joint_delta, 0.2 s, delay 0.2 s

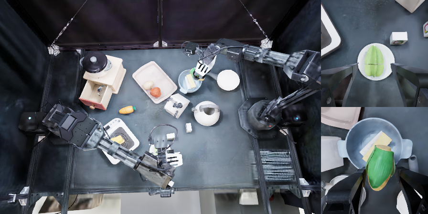R joints -40 -3 27 12 55 -12, 196 -169 108, 0 24 -97, 83 -54 -13, 44. L joints -30 41 -31 23 100 -127, -163 20 94, 50 8 -86, 12 -99 -2, 53. Camera -275 18 974, 34 -1 -94, -3 -100 0

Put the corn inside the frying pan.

R422448590520496407456 L500500500500500500501
